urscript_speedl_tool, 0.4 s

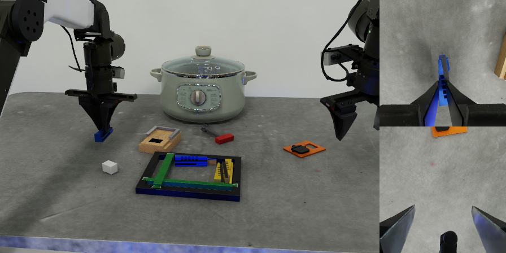R 301 247 611, 2 97 25, 94 -10 33, 78. L -201 318 800, -1 100 -2, 96 0 -27, 9. Camera 368, 0 37 93, 100 0 0

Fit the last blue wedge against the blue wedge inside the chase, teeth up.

speedl(in_tool([0.000, 0.000, 0.000, 0.00, 0.00, 0.00]), a=5) # right
rq_move(28) # right
speedl(in_tool([-0.030, 0.104, -0.006, 0.00, -0.01, -0.71]), a=5) # left
rq_move(255) # left
